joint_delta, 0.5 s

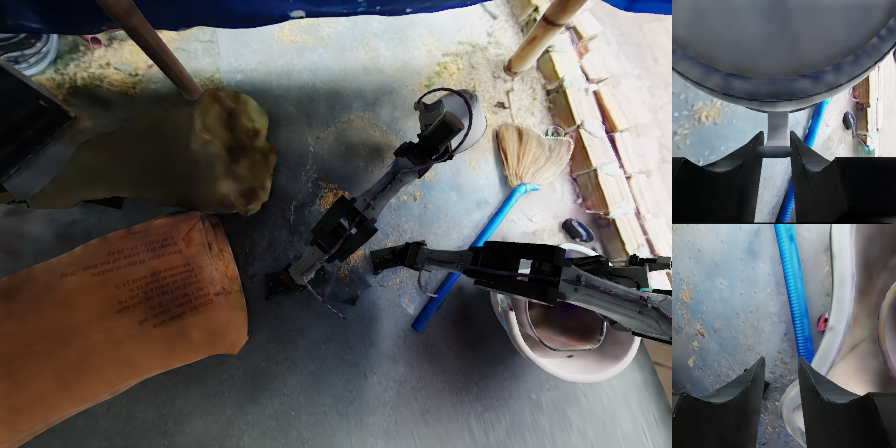R joints -121 99 104 -89 -39 -47, -83 -492 234, 50 -39 -77, -85 -38 -36, 28. L joints -57 124 107 -14 6 -58, 292 -354 178, 36 -77 -52, -23 -61 75, 22. Camera 65 80 784, 12 -8 -99, -21 -98 6

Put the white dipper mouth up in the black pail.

R541554511502345853499 L441481353842661285478
